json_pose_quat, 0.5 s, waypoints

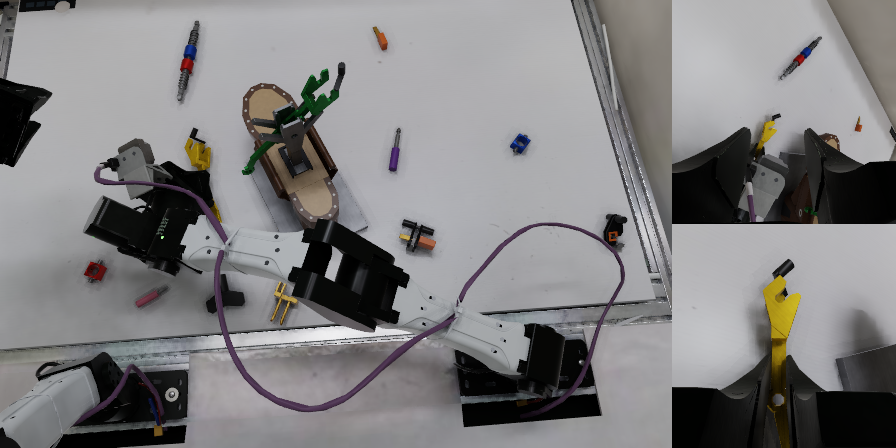R 351 188 24, 93 -7 -35, 11 -87 47, 12. L 351 341 252, 81 8 -58, 50 -59 63, 47. Camera -30 -28 804, 33 -1 -94, -7 -100 -1
{"right": {"position": [0.351, 0.188, 0.024], "rotation": [0.169, 0.801, 0.185, 0.544], "gripper": 0.012}, "left": {"position": [0.351, 0.341, 0.252], "rotation": [0.176, 0.785, 0.416, 0.425], "gripper": 0.047}}

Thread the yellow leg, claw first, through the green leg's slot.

{"right": {"position": [0.352, 0.190, 0.057], "rotation": [0.166, 0.801, 0.183, 0.545], "gripper": 0.000}, "left": {"rotation": [0.180, 0.788, 0.412, 0.420]}}
